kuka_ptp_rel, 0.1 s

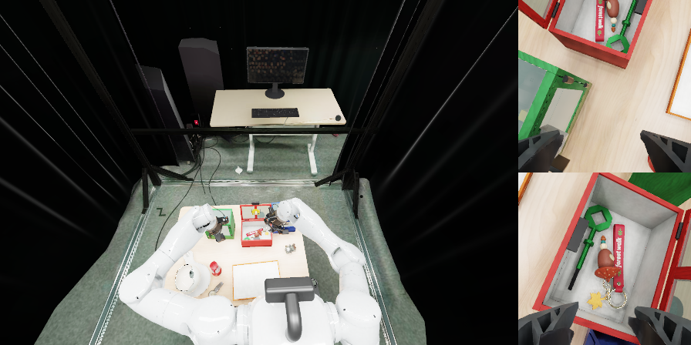R joints -41 -69 37 -80 -21 19 76, 475 11 166, 8 41 -91, 92 31 22, 42. L joints 24 -21 -17 -102 -15 48 -64, 421 261 218, 14 -21 -97, -93 -35 -6, 57. Camera -57 72 1274, 64 -1 -77, -3 -100 -1

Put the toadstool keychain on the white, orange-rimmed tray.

R: PTP_REL {A1 1.92, A2 -0.95, A3 -3.04, A4 2.40, A5 1.12, A6 -1.69, A7 -0.91}
R: GRIP(41.4)
L: PTP_REL {A1 -1.13, A2 -0.51, A3 1.52, A4 0.69, A5 2.83, A6 -0.84, A7 -3.04}
L: GRIP(57.9)
